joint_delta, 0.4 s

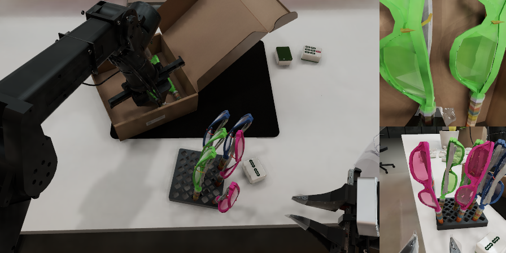R joints -10 83 7 44 -80 -33, 217 -170 105, 32 94 -10, 95 -32 2, 28. L joints -23 148 136 -68 12 -48, 481 64 22, 4 -26 -96, 42 -87 25, 9. Camera 72 3 603, 51 -1 -86, -1 -100 0

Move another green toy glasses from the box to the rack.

R500500500500500500499 L471328281670390551491
